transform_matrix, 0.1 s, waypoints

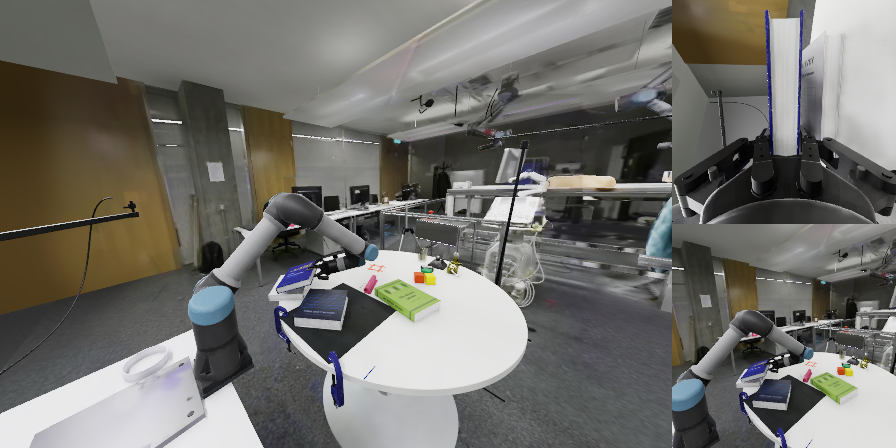R 505 192 114, -66 71 -24, 16 -19 -97, 32. Camera -93 -663 590, 67 71 -20, 72 -69 -5
matrix: 0.731 0.157 -0.664 0.505 0.682 -0.186 0.707 0.192 -0.013 -0.970 -0.243 0.114; gripper: 0.032

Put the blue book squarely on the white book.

matrix: 0.694 0.199 -0.692 0.475 0.720 -0.195 0.666 0.268 -0.003 -0.960 -0.279 0.108; gripper: 0.000
